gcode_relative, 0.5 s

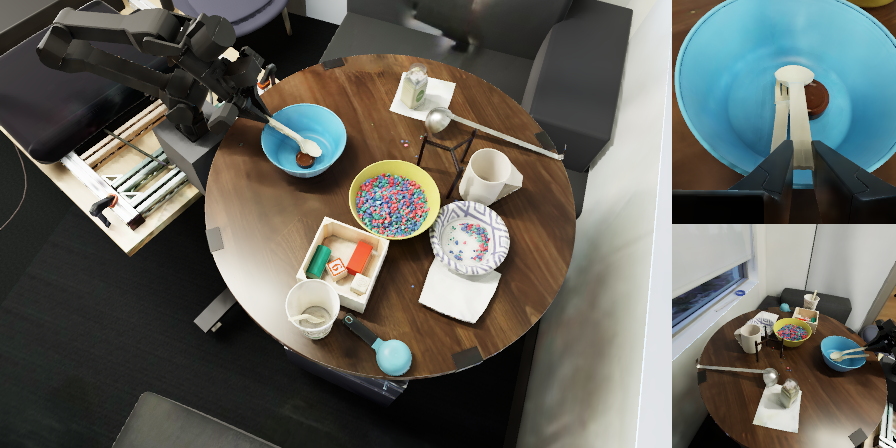R 164 80 100, 66 29 -69, 47 -88 8, 7. Camera 702 -289 872, -31 33 -89, 74 68 0

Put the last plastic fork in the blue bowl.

G91 G1 X0.8 Y-1.1 Z0.6 A0.0 B0.0 C-0.3 S22.6
